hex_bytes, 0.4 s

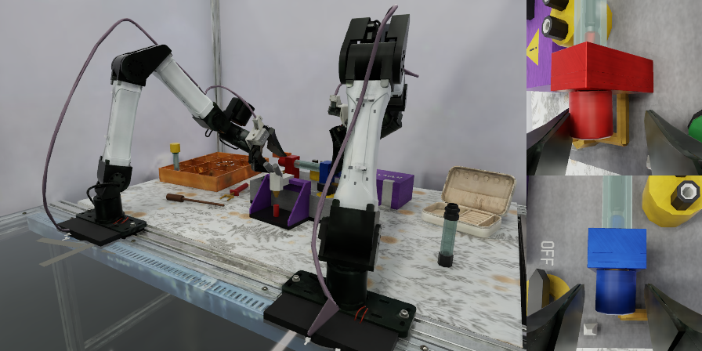R 195 221 913, -63 57 53, 64 -1 77, 46. L 51 240 1028, 87 42 -25, -49 69 -53, 53. Camera 350, 0 26 97, 100 1 0

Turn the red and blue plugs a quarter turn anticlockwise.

8047FB7FD8008008008048038038057FD7F6801669
